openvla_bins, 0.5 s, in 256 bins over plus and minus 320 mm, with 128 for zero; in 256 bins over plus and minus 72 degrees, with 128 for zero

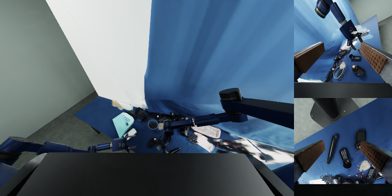R 121 465 755, -6 74 67, -63 -55 55, 75. L -91 353 672, 98 -9 15, 12 98 -15, 75. Base. Camera 1067, 1 -71 -70

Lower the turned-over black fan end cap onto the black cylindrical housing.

128 128 128 128 128 128 255 128 128 128 128 128 128 255 138 129 130
